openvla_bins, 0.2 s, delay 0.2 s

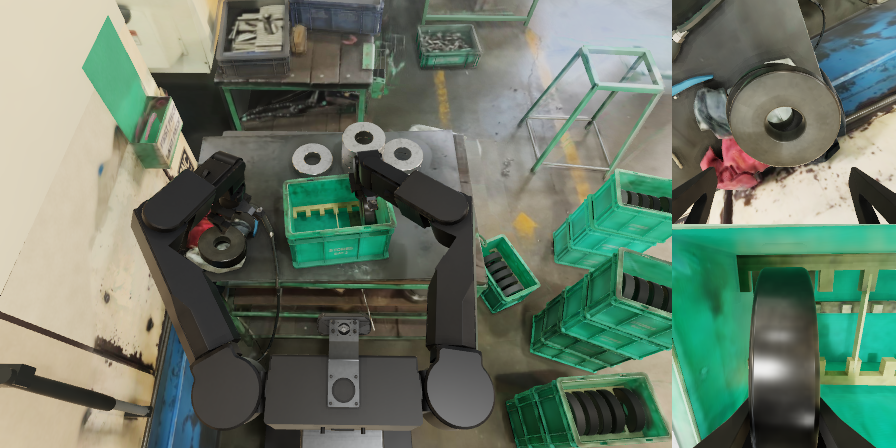R 94 -79 1247, 4 55 84, -99 12 -3, 31. L -315 -8 1205, -19 62 76, -37 67 -64, 84. Camera 1245, 0 -51 -86

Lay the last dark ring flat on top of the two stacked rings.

128 128 128 128 127 128 0 128 128 128 128 128 128 216
